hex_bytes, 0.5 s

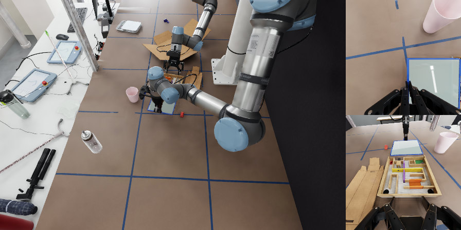R -8 1007 1050, -13 81 -58, -98 0 22, 79. L -87 973 709, 0 100 1, 22 -1 98, 7. Camera 1020, 0 82 57, 100 1 0

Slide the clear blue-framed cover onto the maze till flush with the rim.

8008008008008008001728038B6829800800800FEB
